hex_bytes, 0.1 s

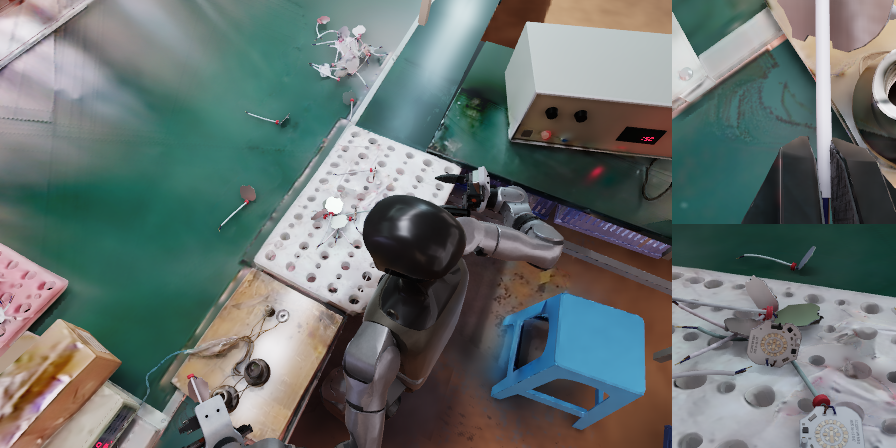R 247 804 572, -98 3 17, 17 0 99, 82. L -251 872 84, -54 68 49, 81 27 51, 3. Camera 983, 0 86 52, 100 0 0

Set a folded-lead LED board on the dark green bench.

8008008008008008000087B77DC7DB8357EE7F9FFF
